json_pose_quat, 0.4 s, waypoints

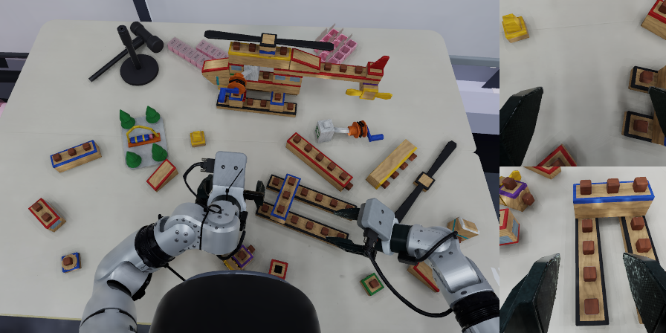R 230 -164 72, 31 80 -52, 93 -38 -3, 48. L 307 24 99, 73 -12 -67, -14 -99 2, 81. Camera 63 -5 700, 42 1 -91, 1 -100 0
{"right": {"position": [0.230, -0.164, 0.072], "rotation": [0.286, -0.728, -0.479, -0.399], "gripper": 0.048}, "left": {"position": [0.307, 0.024, 0.099], "rotation": [0.038, 0.912, -0.061, 0.403], "gripper": 0.081}}

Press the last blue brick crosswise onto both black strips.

{"right": {"rotation": [0.285, -0.728, -0.480, -0.399], "gripper": 0.049}, "left": {"position": [0.324, 0.142, 0.103], "rotation": [0.002, 0.882, 0.189, 0.432], "gripper": 0.082}}
